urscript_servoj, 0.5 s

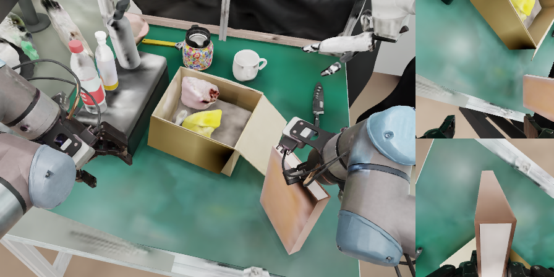R joints 71 -119 127 -117 -75 -36, 406 -234 278, 39 14 -91, -34 94 0, 32. L joints 69 -101 115 -114 -121 144, 406 144 288, -4 -53 -85, 22 -83 51, 87. Camera 20 -13 888, 62 -5 -78, -3 -100 3
servoj([1.2305, -2.0852, 2.2174, -2.0372, -1.3077, -0.6298]) # right
rq_move(161) # right
servoj([1.2039, -1.7701, 2.0060, -1.9953, -2.1049, 2.5211]) # left
rq_move(1) # left

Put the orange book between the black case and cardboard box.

servoj([1.5626, -1.9105, 1.8536, -1.9442, -1.5811, 0.0530]) # right
rq_move(254) # right
